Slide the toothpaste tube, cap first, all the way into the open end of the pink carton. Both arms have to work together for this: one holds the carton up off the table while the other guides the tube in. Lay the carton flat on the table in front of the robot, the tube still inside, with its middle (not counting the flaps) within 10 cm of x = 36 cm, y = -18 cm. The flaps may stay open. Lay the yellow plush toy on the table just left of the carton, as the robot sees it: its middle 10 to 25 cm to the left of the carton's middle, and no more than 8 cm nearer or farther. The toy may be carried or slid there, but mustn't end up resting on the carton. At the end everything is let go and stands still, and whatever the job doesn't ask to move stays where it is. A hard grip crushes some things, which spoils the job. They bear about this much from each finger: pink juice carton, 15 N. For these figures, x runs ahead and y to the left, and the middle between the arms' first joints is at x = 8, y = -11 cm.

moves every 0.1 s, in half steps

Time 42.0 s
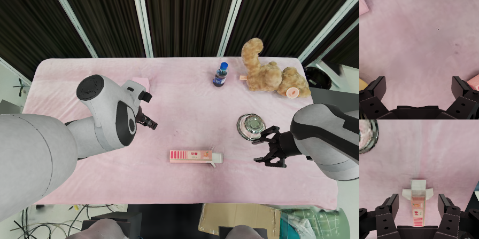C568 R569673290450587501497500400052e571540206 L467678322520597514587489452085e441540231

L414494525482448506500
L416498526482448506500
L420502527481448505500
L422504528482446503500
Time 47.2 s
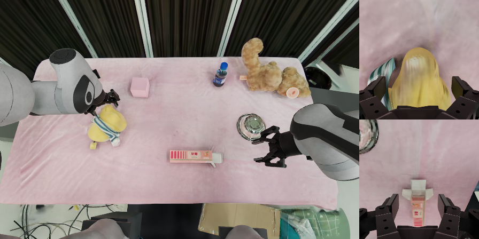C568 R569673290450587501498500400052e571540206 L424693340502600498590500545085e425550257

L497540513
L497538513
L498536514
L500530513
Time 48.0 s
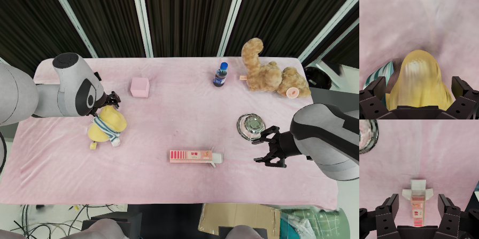C568 R569673290450587501498500400052e571540206 L424697340501600499590499544085e424551260

L500518513
L501514508
L499508507
L498502506
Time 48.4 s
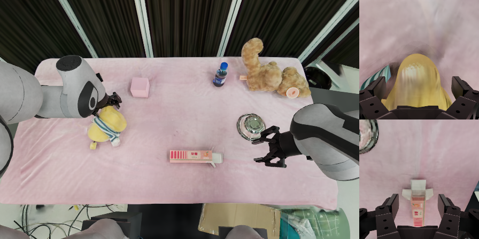C568 R569673290450587501498500400052e571540206 L424699341500600500590500544085e425553262

L497496503
L499496502
L500496500
hold
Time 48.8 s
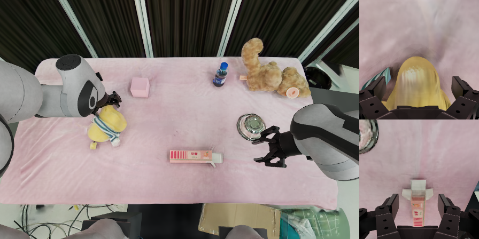C568 R569673290450587501498500400052e571540206 L423699342500600500590500544085e424553262

L500498497
L500498497
L500498497
L500498497
L500498497
L500498497499500502460
L500498497499500502460
L500498497499500502460
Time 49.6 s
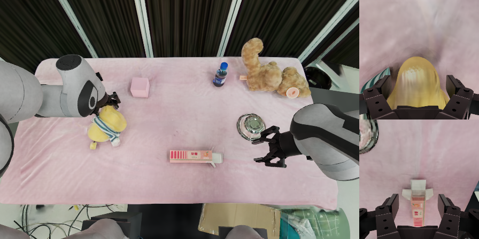C568 R569673290450587501498500400052e571540206 L423699342500600500590500544066e424553262

L501498496498498499460
L501498496498498499460
L501498496498500499460
L501498496498500499460
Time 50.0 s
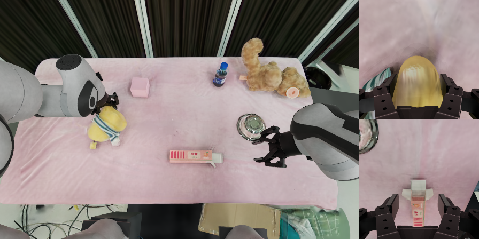C568 R569673290450587501498500400052e571540206 L423699342500600500590500544054e424553262

L501498496498500499460
L501498496
L500498497
hold
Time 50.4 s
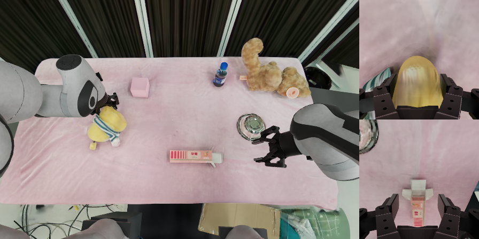C568 R569673290450587501498500400052e571540206 L423699342500600500590500544054e425553262

hold
L508456494
L515414489
L537414474
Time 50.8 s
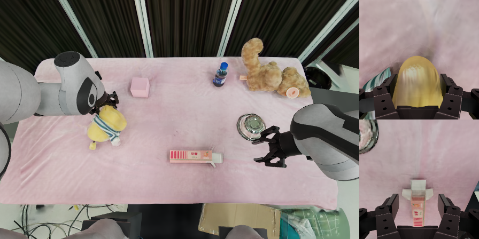C568 R569673290450587501498500400052e571540206 L425694341501600499589500545054e426551259

L557430457
L571458437
L579484425
L581496425
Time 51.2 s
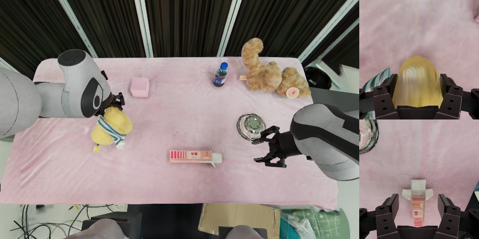C568 R569673290450587501498500400052e571540206 L434688334501600498590500543054e430546250

L579498431
L580496436506496502490
L579494441509496502490
L577494442509496502490
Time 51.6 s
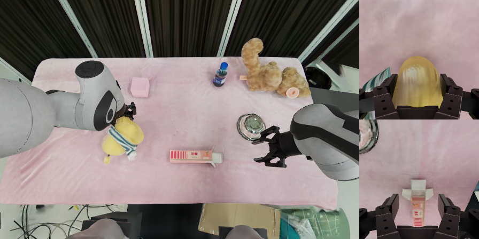C568 R569673290450587501498500400052e571540206 L445688325500600496590501543054e434544245

L577494442508498499490
L577496442508498499490
L571498447508498499490
L553498461509498502490
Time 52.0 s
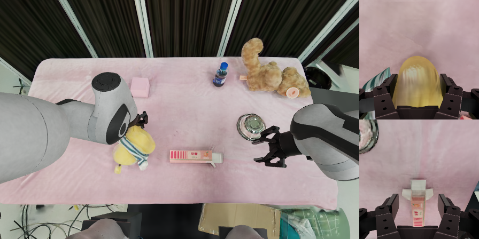C568 R569673290450587501498500400052e571540206 L458688314500600496590502543054e438542240

L535512477508498499490
L519524490508496499490
L511534496508496499490
L510538501507498501490
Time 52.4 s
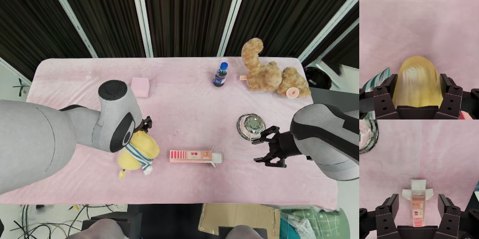C568 R569673290450587501498500400052e571540206 L460690311500600497590501544054e439542239

L513540503506500500490
L513538506
L515534507505500497490
L514532509507500498490
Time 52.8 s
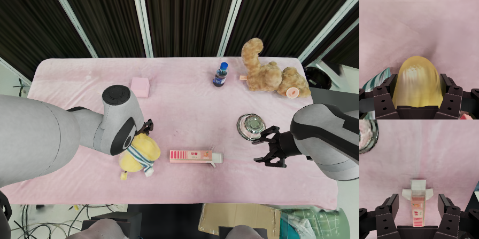C568 R569673290450587501498500400052e571540206 L461694310499600497590502544054e439543243

L511532509507500498490
L511528509507500498490
L509524508
L509518508
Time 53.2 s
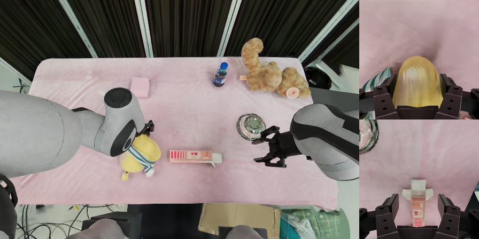C568 R569673290450587501498500400052e571540206 L461696310499600498590502544054e439544246

L508514509
L509510511
L509510511
L508510506
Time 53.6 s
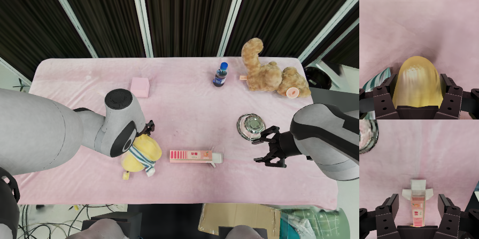C568 R569673290450587501498500400052e571540206 L462697311500600499590500544054e439544247

L505508504
L502504501
hold
hold
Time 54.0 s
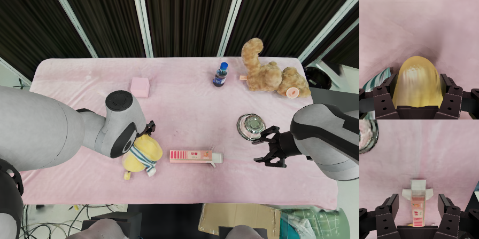C568 R569673290450587501498500400052e571540206 L463698311500600500590500544054e438545248

hold
hold
L500496500499500502531
L500496500499500502531
L500494500499500502531
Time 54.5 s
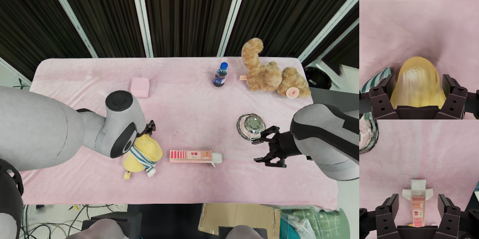C568 R569673290450587501498500400052e571540206 L463698311500600500590500544067e439545248

L499492502499500502523
L499452502499500502514
L500414500499500502505
L500380497
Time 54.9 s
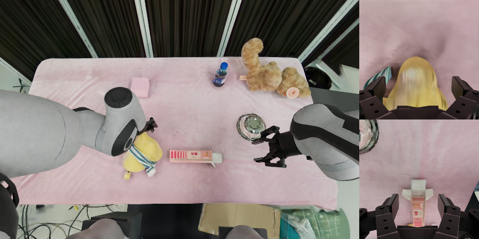C568 R569673290450587501498500400052e571540206 L463694312500600500589500545085e439543243

L498358493
L495350491
L496350486
L499394483
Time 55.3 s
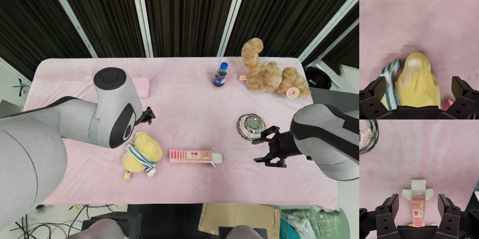C568 R569673290450587501498500400052e571540206 L462673314499600501589500546085e441539224

L500436482
L501476480495504496500
L503498481494504495500
L501506483493504496500
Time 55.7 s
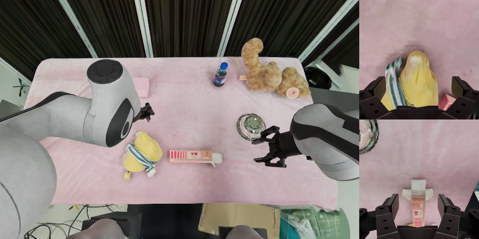C568 R569673290450587501498500400052e571540206 L462667313499600502589500545085e441539216

L501506483493504496500
L500504487495502496500
L501502493
hold
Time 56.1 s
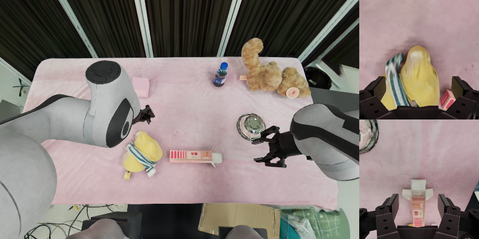C568 R569673290450587501498500400052e571540206 L463668311501600500590500544085e441539216

hold
hold
hold
hold
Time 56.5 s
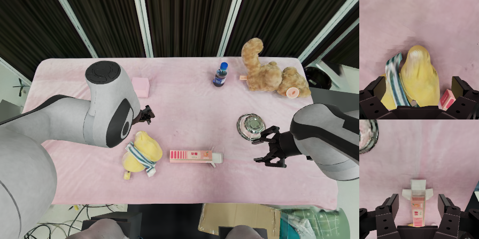C568 R569673290450587501498500400052e571540206 L463668311501600500590500544085e441539216

hold
hold
hold
hold
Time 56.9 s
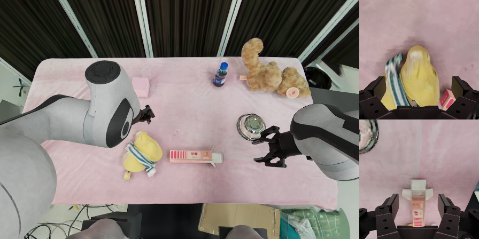C568 R569673290450587501498500400052e571540206 L463668311501600500590499544085e441539216

hold
hold
hold
hold
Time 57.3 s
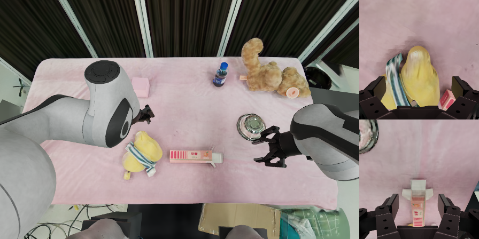C568 R569673290450587501498500400052e571540206 L463668311501600500590499544085e441539216

hold
hold
hold
hold
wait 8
done
